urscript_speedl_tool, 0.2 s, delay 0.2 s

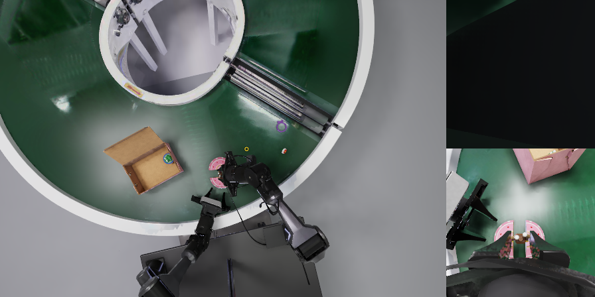R -2 1059 -55, -53 85 -4, -13 -3 99, 27. L -19 1161 -139, 24 51 83, -95 -3 30, 48. Camera 1189, 1 100 4, 100 -1 0

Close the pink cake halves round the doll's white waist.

speedl(in_tool([0.000, 0.000, 0.000, 0.01, 0.01, -0.02]), a=5) # right
rq_move(189) # right
speedl(in_tool([0.000, 0.000, 0.000, 0.00, 0.00, 0.00]), a=5) # left
rq_move(110) # left
